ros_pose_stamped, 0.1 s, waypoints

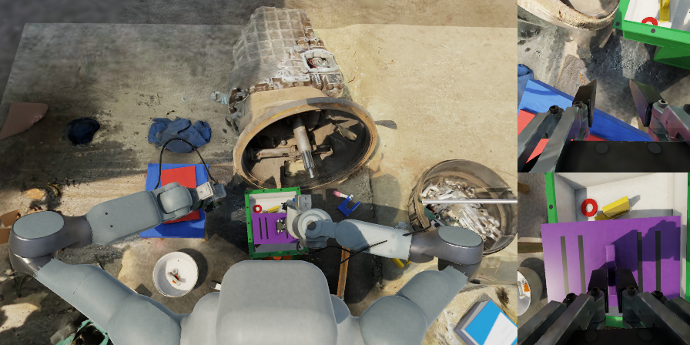R 364 -36 217, 23 30 -93, 10 -95 -28, 8. L 454 172 253, 35 -31 -89, -89 -39 -21, 37. Camera 7 17 1583, 38 1 -93, 2 -100 -1
right_pose: {position: {x: 0.3644, y: -0.0360, z: 0.2169}, orientation: {x: -0.981, y: -0.032, z: -0.121, w: 0.148}}
right_gripper: {position: 0.0080}
left_pose: {position: {x: 0.4543, y: 0.1718, z: 0.2533}, orientation: {x: 0.800, y: -0.550, z: 0.236, w: 0.029}}
left_gripper: {position: 0.0370}

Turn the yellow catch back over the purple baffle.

right_pose: {position: {x: 0.3635, y: -0.0382, z: 0.2026}, orientation: {x: -0.981, y: -0.032, z: -0.119, w: 0.147}}
right_gripper: {position: 0.0000}
left_pose: {position: {x: 0.4544, y: 0.1724, z: 0.2529}, orientation: {x: 0.800, y: -0.550, z: 0.236, w: 0.030}}
left_gripper: {position: 0.0372}
